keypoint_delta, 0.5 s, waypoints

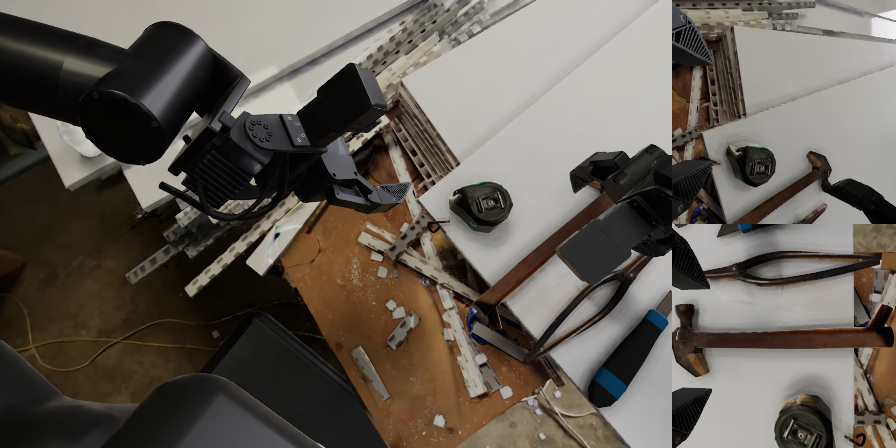R 343 674 174, 14 99 10, -63 0 78, 85. L 67 649 240, 65 71 27, 38 0 -93, 84. Camera 943, 0 97 23, 100 0 0

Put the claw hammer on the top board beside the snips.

done
